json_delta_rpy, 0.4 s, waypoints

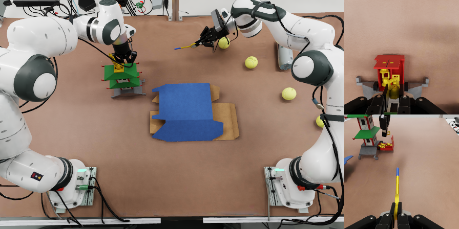R 687 -111 112, -13 82 -56, 99 15 -1, 7. L 550 273 104, -19 -2 -98, 9 -100 0, 20. Camera -81 21 1039, 35 1 -94, 0 -100 -1

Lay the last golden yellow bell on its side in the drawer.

{"right": {"position": {"x": 0.0, "y": 0.0, "z": -0.2}, "grip": 0.00}, "left": {"position": {"x": -1.2, "y": 1.0, "z": -23.6}, "rotation": {"roll": 0.1, "pitch": 0.0, "yaw": 0.0}, "grip": 0.00}}
